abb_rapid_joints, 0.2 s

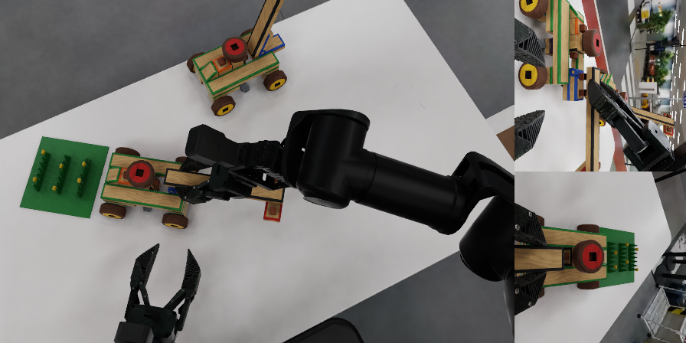R joints -44 -33 50 -103 -45 57 9, 528 -1 120, 41 58 -70, 82 -57 0, 31. L joints 15 39 -28 -118 23 6 4, 419 66 98, 79 -55 -26, -57 -82 0, 54. Camera 221 -8 1004, 28 -13 -95, -43 -90 0
T_ROB_R: MoveAbsJ [-44.3,-32.7,49.6,-102.8,-44.6,57.2,8.5], vmax, fine, tool0;
T_ROB_R: g_MoveTo 31.1;
T_ROB_L: MoveAbsJ [14.8,39.4,-28.1,-118.0,23.2,6.0,4.2], vmax, fine, tool0;
T_ROB_L: g_MoveTo 54.4;

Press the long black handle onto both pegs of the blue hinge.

T_ROB_R: MoveAbsJ [-44.2,-32.6,49.8,-102.4,-44.6,57.2,8.7], vmax, fine, tool0;
T_ROB_R: g_MoveTo 0.0;
T_ROB_L: g_MoveTo 55.4;
